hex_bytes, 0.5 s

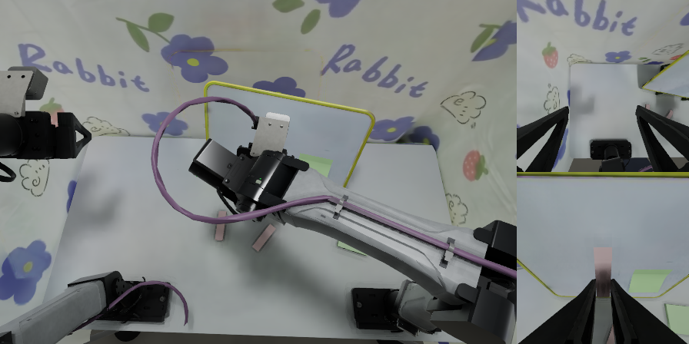R 19 501 237, 17 68 72, 98 -1 -22, 18. L -346 399 219, 2 89 46, 100 -1 -2, 89. Camera 708, -1 93 36, 100 1 0

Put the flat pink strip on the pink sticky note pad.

5AA71B84481C552796DCD800800800800800800005
